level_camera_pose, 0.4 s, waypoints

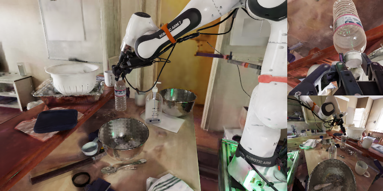R -121 247 841, -33 88 33, -70 0 -71, 34. Camera 528, 1 38 93, 100 -3 0
R470562460467588533430500429034

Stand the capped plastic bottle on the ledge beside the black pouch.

R459538419462589526444500417000
